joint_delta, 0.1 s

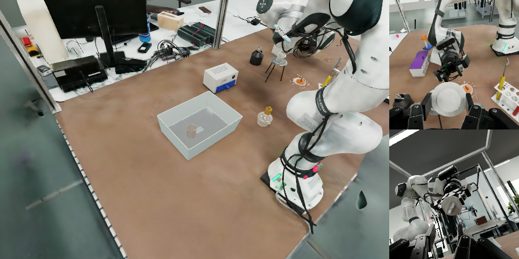R joints 22 34 8 -125 121 80 -140, 414 -9 291, -4 90 43, 92 20 -33, 37. L joints -79 -10 44 -134 -73 137 116, 419 98 349, -3 -86 -51, -99 8 -7, 55. Camera -57 1133 788, 48 -45 -76, -62 -78 7

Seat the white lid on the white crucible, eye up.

R500500500500500500500501 L482529500483390516572460
